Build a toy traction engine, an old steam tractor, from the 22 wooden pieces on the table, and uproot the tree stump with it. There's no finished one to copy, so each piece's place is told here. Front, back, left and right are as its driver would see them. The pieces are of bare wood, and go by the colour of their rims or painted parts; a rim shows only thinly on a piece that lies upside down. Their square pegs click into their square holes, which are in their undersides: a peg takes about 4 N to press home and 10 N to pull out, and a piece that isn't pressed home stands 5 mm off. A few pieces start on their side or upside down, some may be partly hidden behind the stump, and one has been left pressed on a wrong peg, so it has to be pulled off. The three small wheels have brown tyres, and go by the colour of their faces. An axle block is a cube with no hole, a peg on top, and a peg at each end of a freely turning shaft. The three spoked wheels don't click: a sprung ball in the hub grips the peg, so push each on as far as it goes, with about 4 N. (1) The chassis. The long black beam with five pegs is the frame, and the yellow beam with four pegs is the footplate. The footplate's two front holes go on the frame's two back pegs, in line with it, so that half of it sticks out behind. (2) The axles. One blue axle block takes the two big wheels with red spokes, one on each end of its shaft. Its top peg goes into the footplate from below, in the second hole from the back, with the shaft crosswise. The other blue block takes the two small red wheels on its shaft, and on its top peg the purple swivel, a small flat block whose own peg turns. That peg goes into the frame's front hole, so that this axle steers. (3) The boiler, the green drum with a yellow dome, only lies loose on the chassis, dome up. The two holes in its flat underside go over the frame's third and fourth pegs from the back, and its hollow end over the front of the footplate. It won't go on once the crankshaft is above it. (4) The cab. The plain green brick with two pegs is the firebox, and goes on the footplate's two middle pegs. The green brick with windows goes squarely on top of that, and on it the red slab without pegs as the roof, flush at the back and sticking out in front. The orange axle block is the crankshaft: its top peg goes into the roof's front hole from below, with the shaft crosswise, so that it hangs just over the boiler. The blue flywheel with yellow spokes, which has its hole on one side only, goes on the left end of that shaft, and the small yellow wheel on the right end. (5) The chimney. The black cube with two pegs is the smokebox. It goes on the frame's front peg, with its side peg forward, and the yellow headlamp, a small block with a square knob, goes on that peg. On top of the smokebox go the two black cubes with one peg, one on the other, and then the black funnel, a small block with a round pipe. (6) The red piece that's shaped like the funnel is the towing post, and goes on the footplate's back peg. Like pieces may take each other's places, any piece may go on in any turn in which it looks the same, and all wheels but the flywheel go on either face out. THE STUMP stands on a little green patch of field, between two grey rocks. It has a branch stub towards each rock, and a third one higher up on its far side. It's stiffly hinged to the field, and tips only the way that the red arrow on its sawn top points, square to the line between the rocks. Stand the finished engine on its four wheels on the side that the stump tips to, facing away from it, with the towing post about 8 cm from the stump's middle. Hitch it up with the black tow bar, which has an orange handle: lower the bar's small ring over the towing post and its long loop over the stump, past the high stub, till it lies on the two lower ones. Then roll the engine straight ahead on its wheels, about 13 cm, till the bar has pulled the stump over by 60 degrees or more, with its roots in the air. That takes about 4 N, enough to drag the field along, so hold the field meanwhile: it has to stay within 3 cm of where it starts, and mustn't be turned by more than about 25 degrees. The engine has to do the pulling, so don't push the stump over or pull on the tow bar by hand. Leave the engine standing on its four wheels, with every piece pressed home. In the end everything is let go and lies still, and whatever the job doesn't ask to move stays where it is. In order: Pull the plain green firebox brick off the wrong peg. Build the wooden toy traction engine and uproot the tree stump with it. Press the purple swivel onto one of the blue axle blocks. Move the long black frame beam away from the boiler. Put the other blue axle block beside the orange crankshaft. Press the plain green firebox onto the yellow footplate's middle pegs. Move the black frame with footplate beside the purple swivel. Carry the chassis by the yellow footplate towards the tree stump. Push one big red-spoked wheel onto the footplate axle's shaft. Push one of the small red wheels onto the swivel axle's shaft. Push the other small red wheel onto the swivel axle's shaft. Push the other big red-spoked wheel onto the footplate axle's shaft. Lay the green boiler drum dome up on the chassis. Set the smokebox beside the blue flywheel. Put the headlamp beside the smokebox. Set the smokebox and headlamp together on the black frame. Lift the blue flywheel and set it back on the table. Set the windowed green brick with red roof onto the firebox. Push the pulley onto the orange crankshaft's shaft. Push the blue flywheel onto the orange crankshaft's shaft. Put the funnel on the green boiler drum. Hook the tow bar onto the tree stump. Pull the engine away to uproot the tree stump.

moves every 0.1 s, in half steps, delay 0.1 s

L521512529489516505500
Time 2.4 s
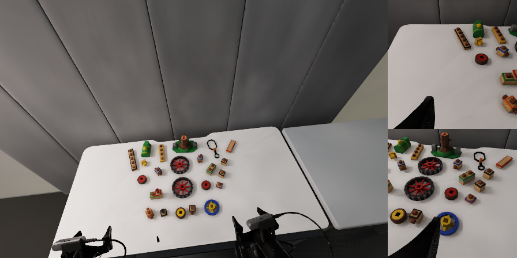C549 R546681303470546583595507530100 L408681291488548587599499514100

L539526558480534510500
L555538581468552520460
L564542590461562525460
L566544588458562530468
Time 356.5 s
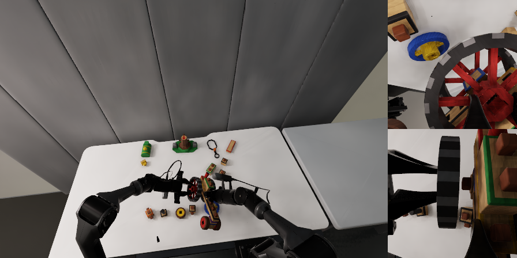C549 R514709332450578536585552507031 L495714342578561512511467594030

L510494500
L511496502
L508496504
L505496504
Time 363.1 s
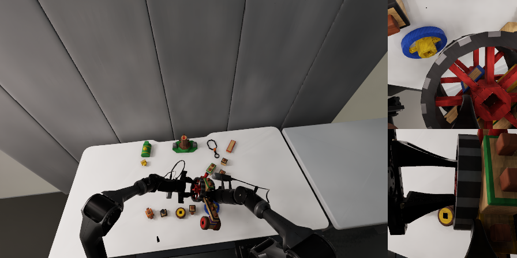C549 R513709332449579535585552507031 L499715343579560512511467594041

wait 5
L487490499
L475480496
L462468495
L454458494
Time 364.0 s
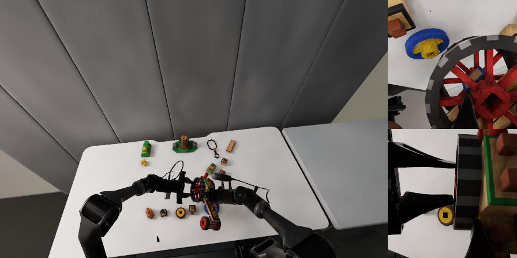C549 R513709332449579535585552507031 L497714342579560512511468594041

L431468490500494503500
L410480488496488505500
L382500486490468507500
L366512488484452509500
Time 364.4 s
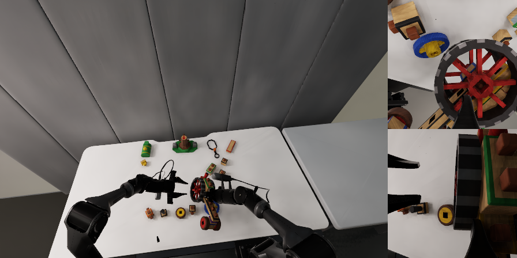C549 R513709332449579535585552507031 L485710340577561515507469595041

L356520487483440510500
L352522492484434509500
R487470519505500497490 L373518495489448508500
R471440538508500494490 L398514494493464505500
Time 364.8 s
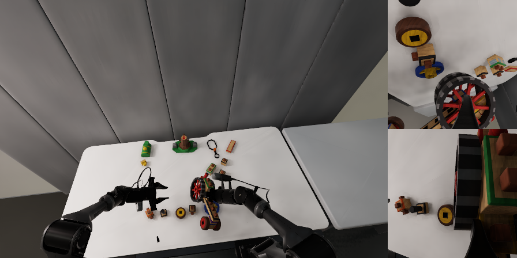C549 R513709332449579535585552508031 L461713337567567530480478595041

R448428579513506484490 L440506499498480504500
R432436605517510473490 L472500498500492503500
R425464625520518463490 L493496500
R422482635524524458490 L496496501
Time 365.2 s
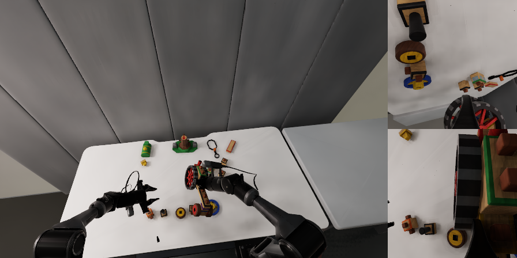C549 R503698345458580542590542510031 L451715336562569537468480593041

R423508636529528457490
R424522635533530457490
R431546630535528460490
R435562622538526463490
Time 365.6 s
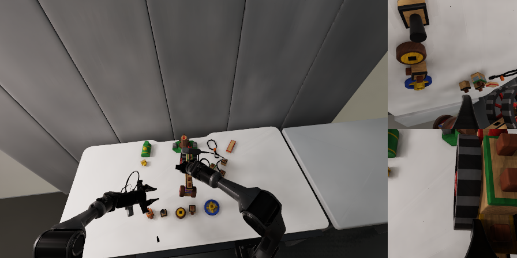C549 R489702367484580557598519501031 L451715336562569536469479593041

R454574597531520471490
R469580574525516477490
R488552545517510486490
R498524528513506491490
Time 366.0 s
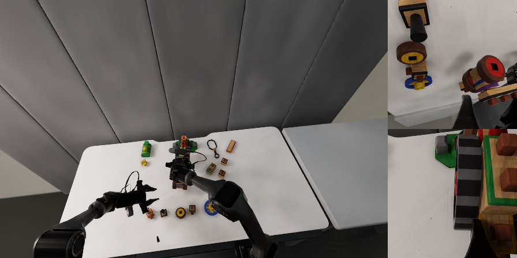C549 R479719382502573568600504493031 L451715336562570536469480593041

R504508517509504496490
R505506514510502497490
R505498511509502499490
R506494508508500497490
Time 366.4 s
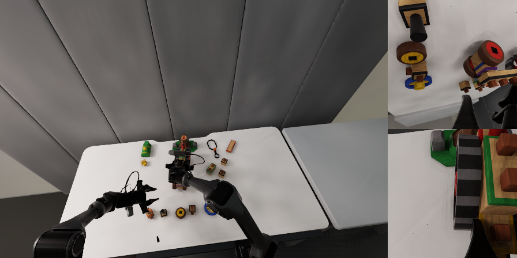C549 R479724384504572569600503491031 L451715336562570536469480593041

R508490504507500495490
R508488504505500494490
R508488504505500494490
R508488504505498494490
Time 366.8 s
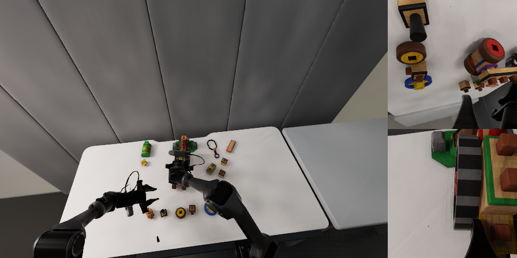C549 R478725384504571570600503491031 L451714336562569537469479593041

R508488504504498495490
R507490503
R506492501
R506492501
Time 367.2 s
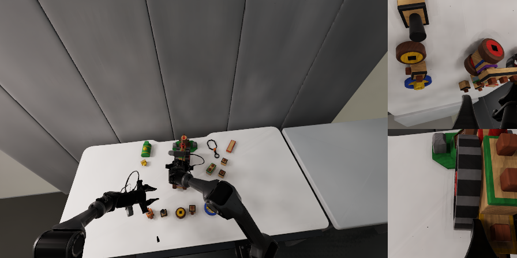C549 R479724384504570571600502492031 L451714336562569537468479593041

R504492502
R503494500
R503494500
R501496502
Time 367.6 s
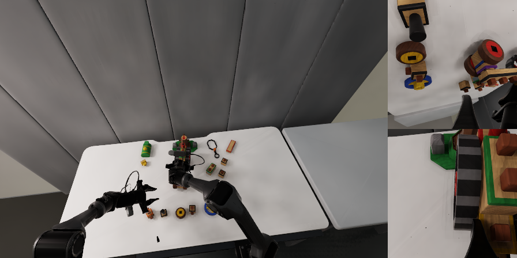C549 R479724384505570571600501492031 L451714336562569537468479593041

hold
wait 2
R500506500
R503512500
R504516502500502500490
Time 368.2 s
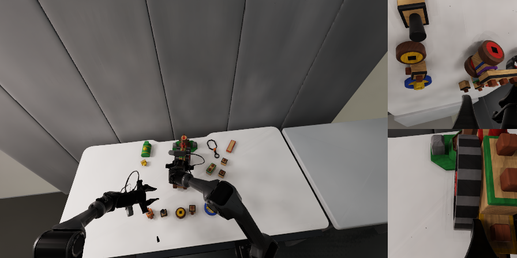C549 R479724384505570571600501492031 L451714336562569537468479593041

R503520500
R500518500
R500518500
R497518500
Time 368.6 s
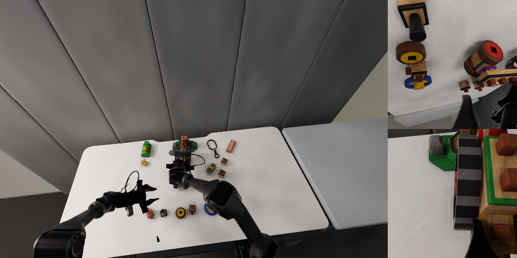C549 R480724384506569572600501492031 L451714336562569537469479593041

R497518500
R497516500
R497518500
R497514500
R497510500
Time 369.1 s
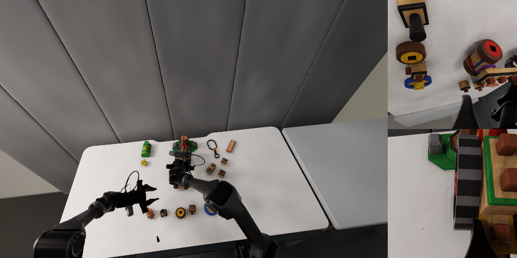C549 R480725384506570572600500491031 L451714336562569537469479593041

R500504500
hold
R500502500500502500515
R500502500500502500515
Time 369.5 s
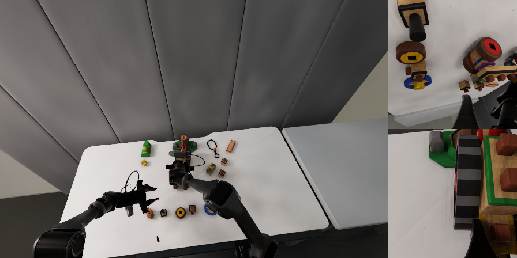C549 R479726384505570571600501492031 L451714336562569537469479593041

R500500500500500500513
R502504499
R502504496
R502504496
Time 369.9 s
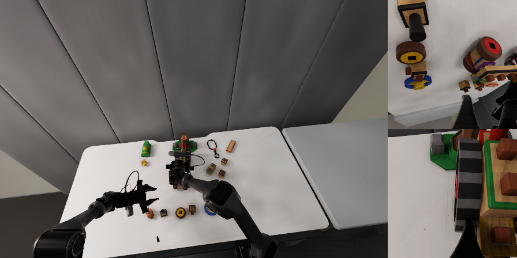C549 R479725385505569572600501492045 L451714336562569537469479593041

R502504496
R502504496
R500504497
R502504499
R502504499
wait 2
R500490483 L483504539510514515500
R498478470 L466506576519528530500
R498470462499500498500 L449516615532550556536
R497466461 L440530629541566574536
R499478474 L435538632546576585522
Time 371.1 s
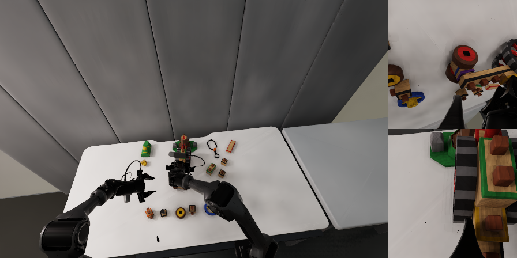C549 R479722381505570571600501492045 L446713350555575536490463592064

R502490486 L435542630548580588500
R504498495 L439542627547582590500
R505498497 L441542628548582591500
R503498498 L442544632546582592500
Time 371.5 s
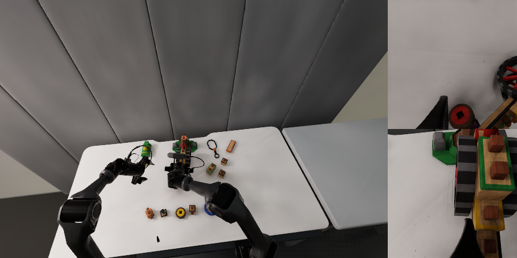C549 R479721379505570571600501492045 L436719371533587537550451571077

R503498498 L443546637546582592500
R503498498 L439552645545580591500
L436558651545578591500
L448556633537562572500
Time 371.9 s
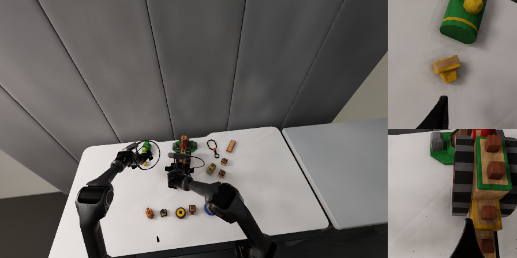C549 R479720379506570571600501491045 L426727393508587549593475528077

L459550611528546553500
L474530567517526527500
L488514535511512512500
L497504517508506504500
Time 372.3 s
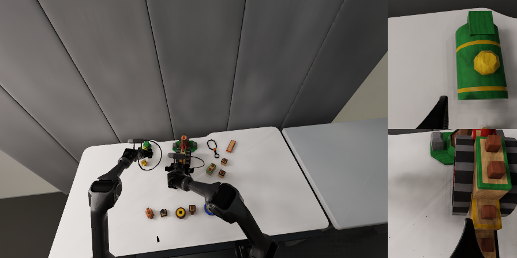C549 R479720378506570571600501491045 L419735408499581559600500502077

L502500513506502501500
L505502511
L506502508
L506504505
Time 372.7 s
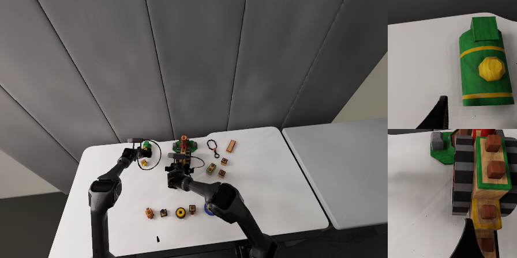C549 R479720378506570571600501491045 L419734409498580560600501501077

L505504504
L504502502
hold
hold
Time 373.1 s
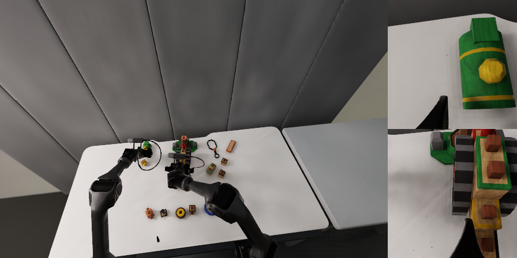C549 R479720378506570571600500491045 L419735410499579561600501501077

hold
hold
L504514509
L506528518
L504540527
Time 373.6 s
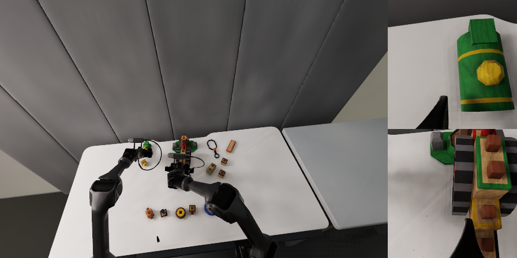C549 R479720378506570571600500491045 L419736411499579561600501501077

L502544530
L499538526
L497530520
L496518508
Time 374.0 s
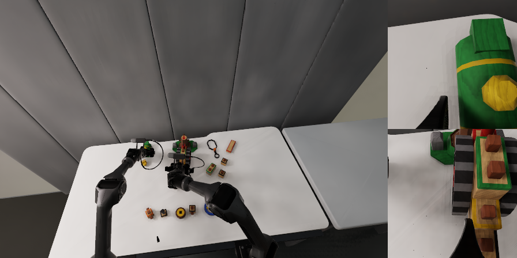C549 R479720378506570571600500491045 L420743416499578562600501501077

L496510501
L497504495
L497504495
L497504495
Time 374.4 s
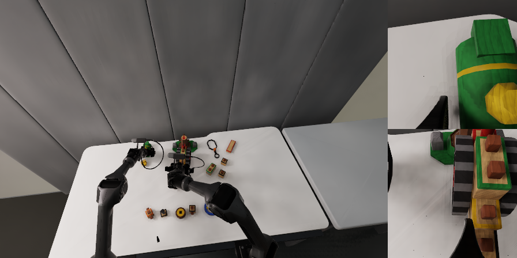C549 R479720378506570571600500491045 L420744417499578562600501500077

L497504495
L497504495496500498460
L497502495497500500460
L496502498497500500460
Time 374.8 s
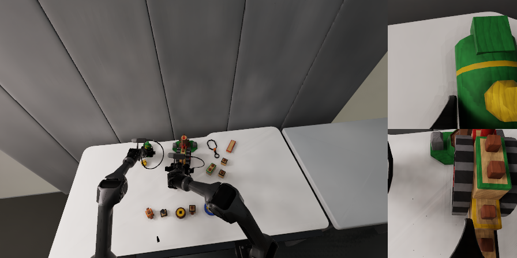C549 R479720378506570571600500491045 L420744417499579561600501500058

L496502498500498500460
L497500500500498500460
L497500500500500500460
hold
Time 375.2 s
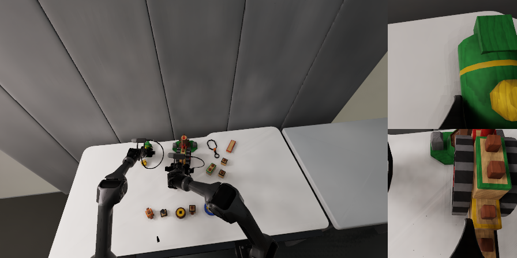C549 R479720378506570571600500491045 L420744417499579561600501500054

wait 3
R523490491499480488500 L502484499
R546480482499458478500 L502466499
R555474473500426463500 L503460498
R559470475504404453500 L506452498
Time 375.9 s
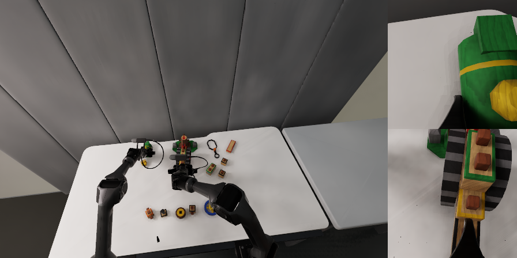C549 R485719375503571571600492504045 L420744416499580560600501500054

R554472476510392449500 L514418495
R547474476514386448500 L523390488507500500490
R540476477520386449500 L546364472507502500490
R536478474526386450500 L567348460507502500490
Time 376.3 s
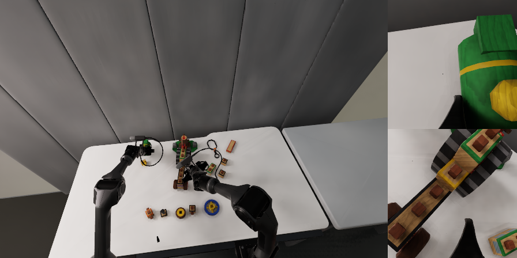C549 R496714371481571568576466556045 L421734414499581559600501501054

R536478474534386451500 L587356443506502501490
R536480472541386454500 L599368432504502499490
R532482472541398461500 L610390419504504499490
R521484478535426473500 L575430444
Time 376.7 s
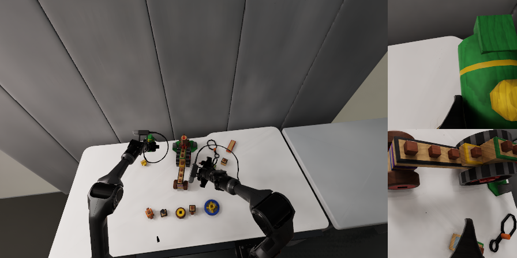C549 R504710367459568561519441579045 L434712405499579561600502499054

R523482477541424475500 L577438440
R531478475555418473500 L591448428503502498490
R541474468565408471500 L611448408503502498490
R549470462577406470500 L630460403505506497490
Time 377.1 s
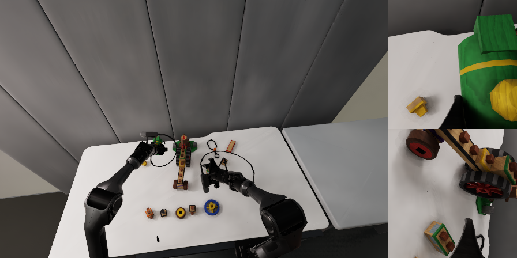C549 R510708363444562555475424560045 L449704394500579561600502497054

R555466456582408471500 L631476402505506497490
R555466456573426478500 L625512406505506497490
R552466456558444485500 L620540410503506498490
R530476469535466494500 L588556434
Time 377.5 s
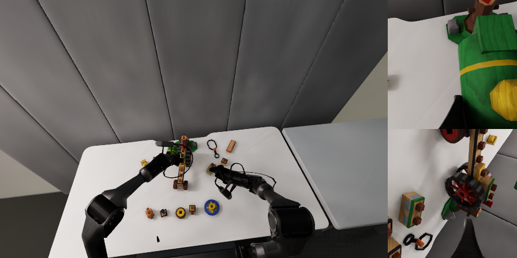C549 R521704357429552548444417507045 L470704377503579561600502493054

R509486481517482500500 L563562457500504497490
R497492492505492504500 L534544483
R495494496 L518522494
R498496497 L512502499
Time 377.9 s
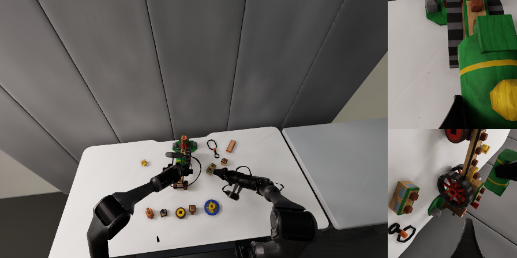C549 R524702355426548546442419492045 L479713370504580561600502492054

R498496497 L510494500
R496496498 L510496500
L509496499
L506498498
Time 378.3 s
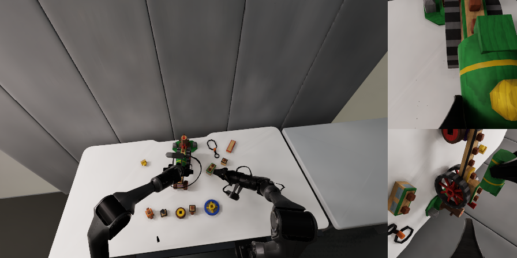C549 R524701354425547546443418491045 L480713370505579561600501491054

hold
hold
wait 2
L496514501
L491528501503502500490
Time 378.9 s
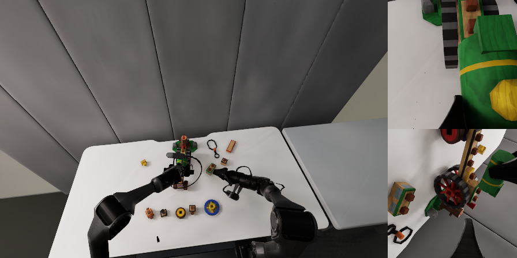C549 R524701354424547546444418491045 L480713370505579561600501490054

L491536504
L490540510
L491532511
L491522511
